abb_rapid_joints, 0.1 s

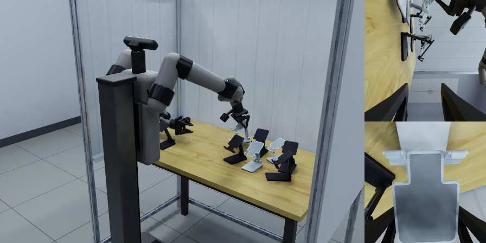R joints -56 31 -56 -72 -53 -23 -66, 582 -178 123, 30 -18 -94, 52 86 0, 64. L joints -39 36 -64 -60 98 46 -65, 418 57 90, 10 -99 0, 0 0 100, 38. Camera -1053 -1133 821, 71 61 -34, 65 -76 0
T_ROB_R: MoveAbsJ [-56.1,31.1,-56.1,-71.7,-53.4,-22.6,-65.5], vmax, fine, tool0;
T_ROB_R: g_MoveTo 64.1;
T_ROB_L: MoveAbsJ [-39.0,36.2,-63.7,-60.3,97.6,45.6,-64.6], vmax, fine, tool0;
T_ROB_L: g_MoveTo 38.2;

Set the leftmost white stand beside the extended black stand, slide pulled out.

T_ROB_R: MoveAbsJ [-57.3,33.6,-57.6,-76.2,-51.8,-21.8,-66.1], vmax, fine, tool0;
T_ROB_R: g_MoveTo 52.2;
T_ROB_L: MoveAbsJ [-39.0,35.7,-63.8,-61.1,98.2,45.1,-63.6], vmax, fine, tool0;
T_ROB_L: g_MoveTo 38.4;
